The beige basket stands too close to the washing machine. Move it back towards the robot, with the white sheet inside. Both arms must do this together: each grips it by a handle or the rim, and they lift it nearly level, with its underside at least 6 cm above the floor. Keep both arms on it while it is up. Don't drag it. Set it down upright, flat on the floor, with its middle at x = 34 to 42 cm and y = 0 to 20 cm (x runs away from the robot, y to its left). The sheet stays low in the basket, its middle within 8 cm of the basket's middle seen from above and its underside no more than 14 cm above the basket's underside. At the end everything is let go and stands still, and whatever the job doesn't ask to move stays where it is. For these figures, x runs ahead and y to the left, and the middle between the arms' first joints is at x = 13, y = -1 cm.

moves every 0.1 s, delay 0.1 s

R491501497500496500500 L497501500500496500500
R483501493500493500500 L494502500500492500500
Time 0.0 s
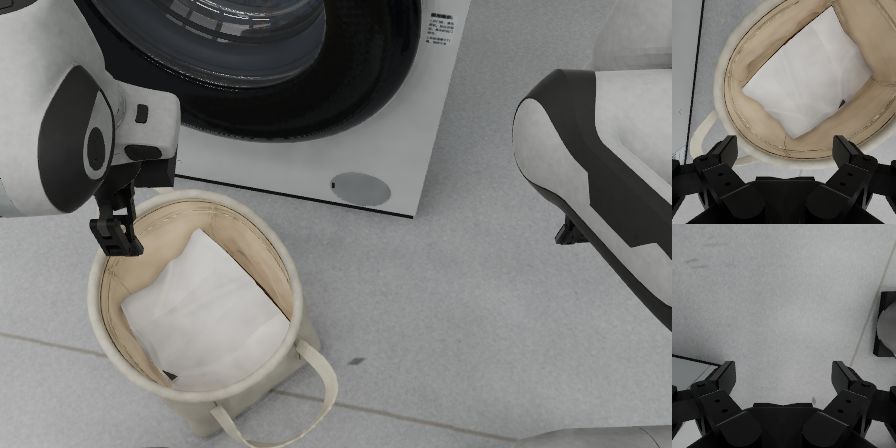C563 R568662337501600497504496400085e571574221 L442659334501600499503499400085e447575216

R461503484500483501500 L487505501500482500500
R443505476500475501500 L480508501500474500500
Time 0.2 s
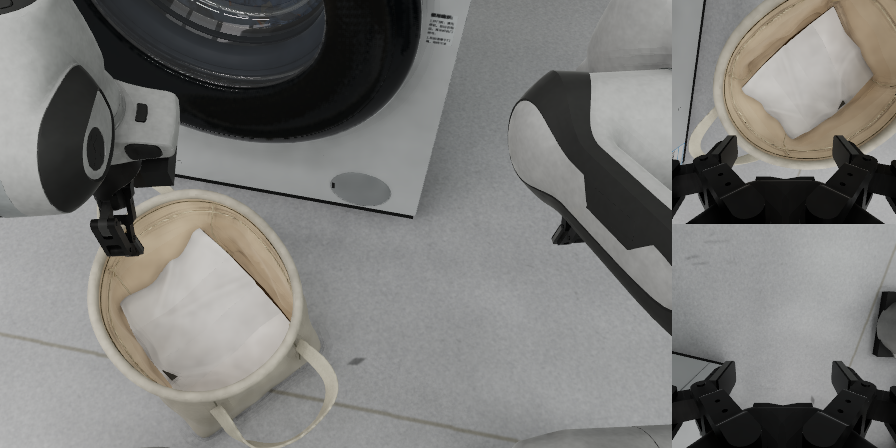C563 R566662337502600497508496400085e571574221 L442659334501600499507499400085e447575216

R430508468500470502494 L476512501500468500494
R426509462501468502494 L475516502500466500494
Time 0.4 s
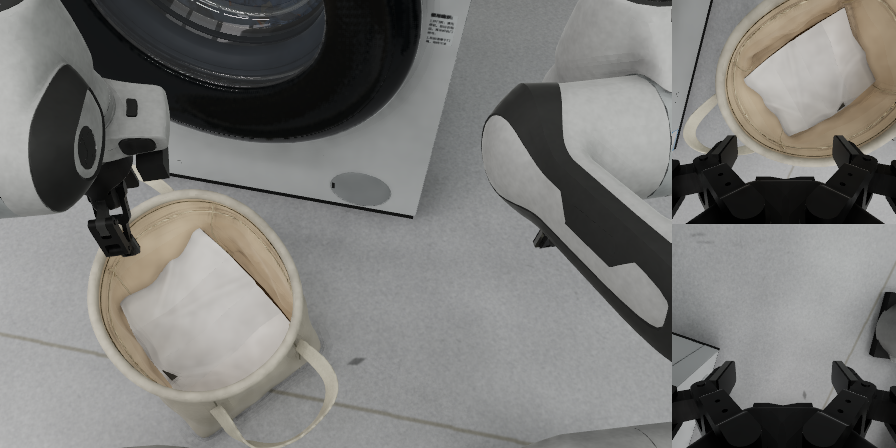C563 R557662335502600497520496402084e573574221 L439659334501600499520499402084e448575216

R427510461501467502492 L477520502500465500492
R429511462501467502500 L479522502500465500500
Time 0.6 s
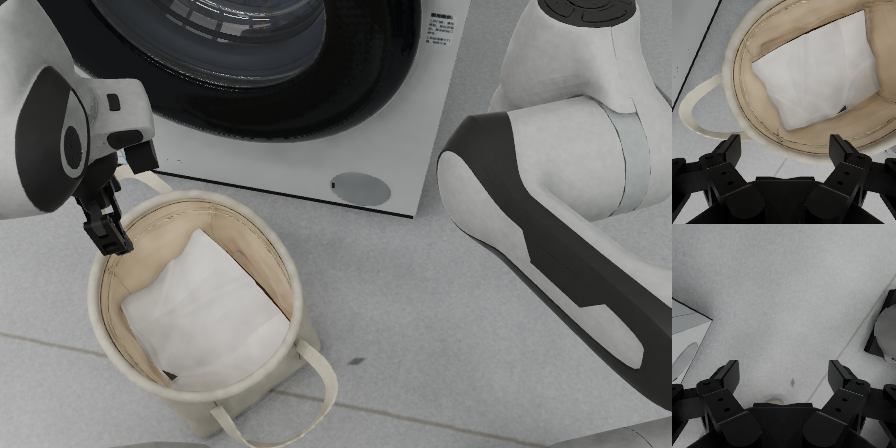C563 R545663331503600497536496407079e576575220 L435661334501600499536499407078e450574217

R430512464501467503494 L481523502500464500494
R430514467501467503500 L482524502500464500500
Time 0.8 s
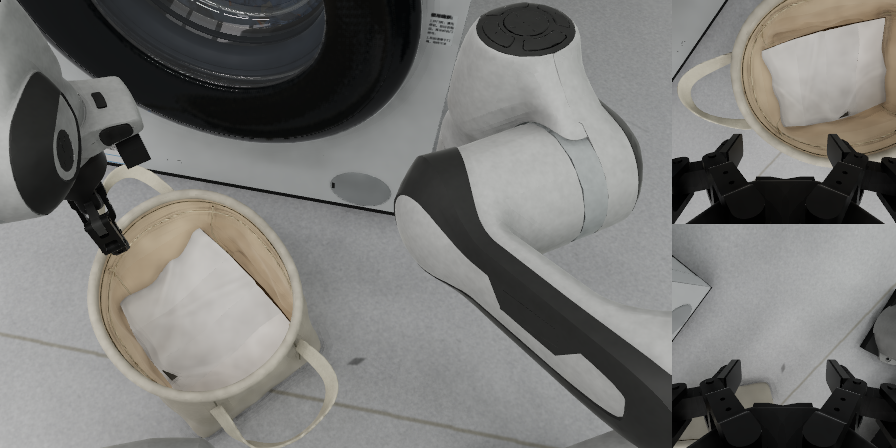C563 R536664326503600497548496412076e579575219 L432662334501600499548499412075e451574218

R430516469500468503495 L484526502500464500495
R429518470500468503500 L485527502500464500500
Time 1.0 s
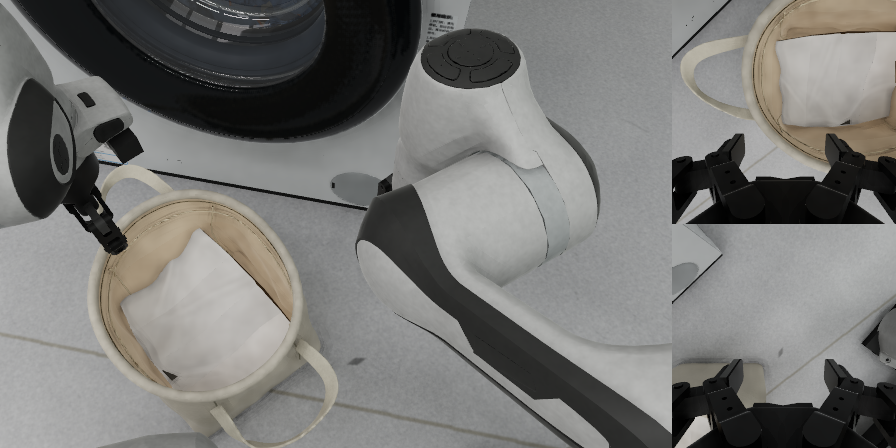C563 R523665320503600499565498424072e582575220 L428666334500600500566499425072e454573221

R428520471499467502495 L486528502500464500495
R426521472499467502500 L487529502500464500500
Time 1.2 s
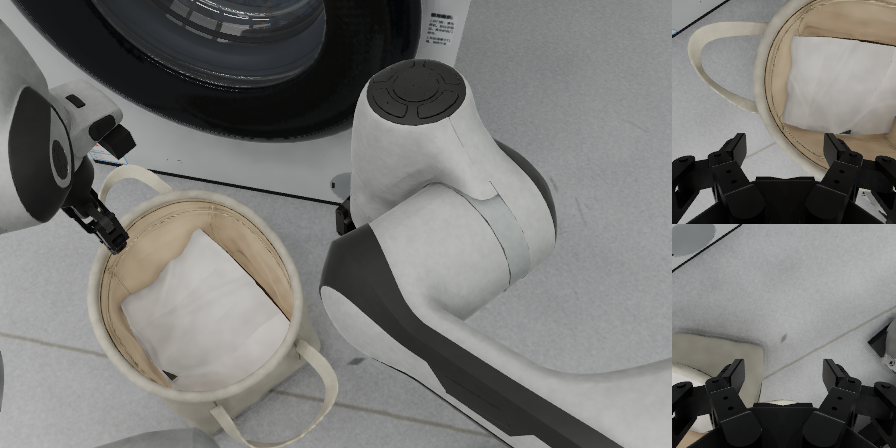C563 R515667317502600500574499433070e583574222 L426668334500600500576500435069e455572222

R431521476498470502494 L490528501500467500494
R437522478497473502500 L492527501500470500500
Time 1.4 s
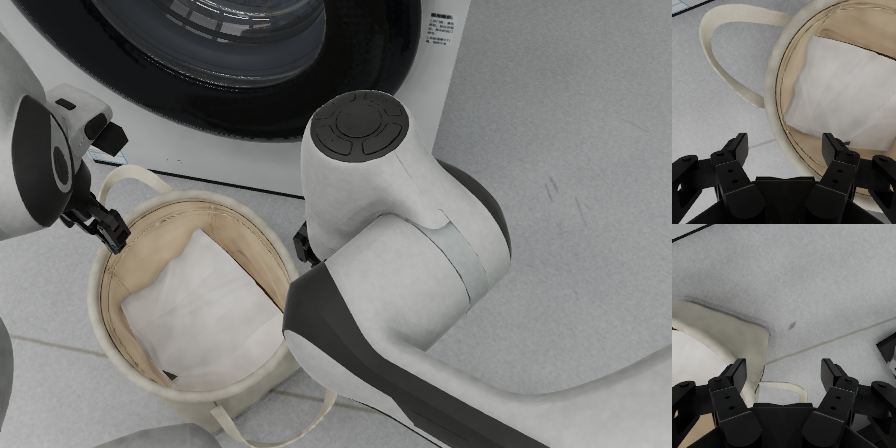C563 R503670312502600502586500450067e582572228 L424672335500600500588500453066e457572225

R453518485497480501493 L495521501500478500493
R466515491497486501500 L497516501500484500500
